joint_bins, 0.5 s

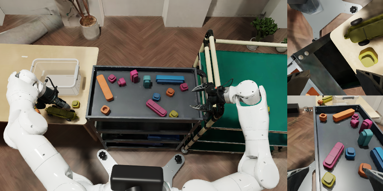R joints -37 -26 52 -77 32 16 86, 461 -253 300, 14 78 -61, 99 -15 4, 75. L joints -15 -45 75 -38 91 -21 82, 457 414 170, 0 -48 -88, 56 73 -40, 64. Camera 8 -3 1199, 45 0 -89, 4 -100 3

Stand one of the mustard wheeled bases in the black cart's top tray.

128 128 128 128 128 128 128 255 127 119 134 130 157 187 123 219
